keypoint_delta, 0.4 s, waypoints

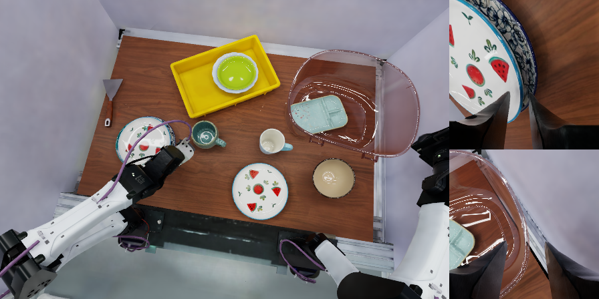R 556 559 137, 57 46 68, 75 4 -66, 44. L -244 732 113, -7 85 52, 61 45 -65, 21. Camera 794, -2 98 21, 100 2 0

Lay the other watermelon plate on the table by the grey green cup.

R500500500503501497496500503 L505479497484485524510503495
